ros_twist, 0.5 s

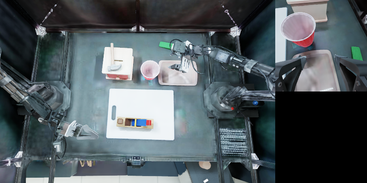R 190 -177 118, 13 63 -76, 98 -19 1, 57. L -194 165 226, -39 -90 -21, -11 -19 98, 36. Camera -176 -12 974, 23 1 -97, 1 -100 -1

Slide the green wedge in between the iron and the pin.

right_twist: {linear: {x: 0.116, y: -0.030, z: -0.038}, angular: {x: 0.05, y: -0.02, z: -0.05}}
right_gripper: {position: 0.058}
left_twist: {linear: {x: 0.000, y: 0.000, z: 0.000}, angular: {x: 0.00, y: 0.00, z: 0.00}}
left_gripper: {position: 0.037}
